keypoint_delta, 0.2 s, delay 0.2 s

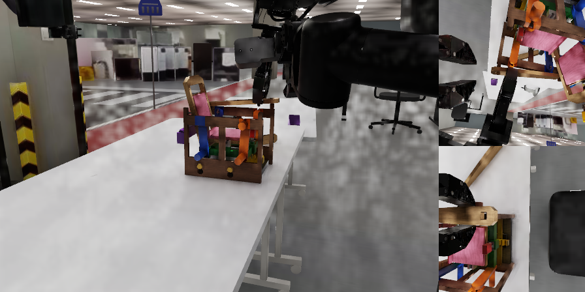R 107 135 969, -14 99 4, -31 0 -95, 30. L 161 83 847, 3 41 91, -5 -91 41, 26. Camera 318, 0 27 96, 100 0 0

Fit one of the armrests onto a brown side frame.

R504504498485499475503499532 L500500500501504498500496502
